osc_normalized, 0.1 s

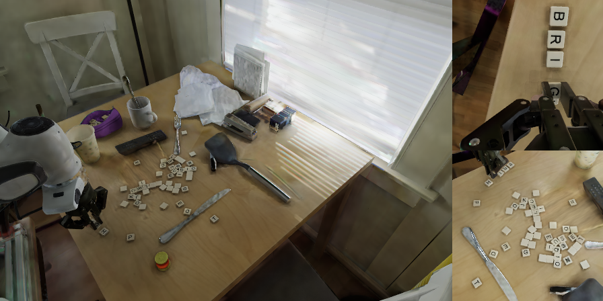R 243 184 33, 2 -1 -100, 88 48 1, 17. Camera 352 -373 732, 33 63 -70, 88 -48 -1

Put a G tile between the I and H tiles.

[0.001, -0.002, -0.010, 0.000, 0.000, 0.000, 1.00]
